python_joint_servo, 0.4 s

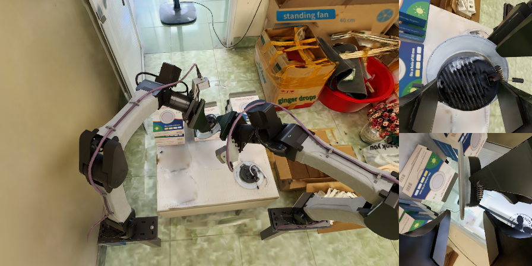R joints 43 69 56 -23 -15 -101, 277 -47 246, 41 72 -56, 27 49 83, 45. L joints -26 106 94 -47 57 22, 306 7 224, -13 -88 -46, -87 -13 48, 75. Camera -131 41 896, 51 -1 -86, -6 -100 -2
right.servo_j([0.742, 1.198, 0.985, -0.400, -0.256, -1.757])
right.gripper.move(0.045)
left.servo_j([-0.458, 1.858, 1.648, -0.821, 1.001, 0.377])
left.gripper.move(0.075)

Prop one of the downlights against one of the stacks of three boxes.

right.servo_j([0.733, 1.173, 0.964, -0.435, -0.257, -1.756])
right.gripper.move(0.047)
left.servo_j([-0.453, 1.857, 1.644, -0.817, 0.910, 0.377])
left.gripper.move(0.033)
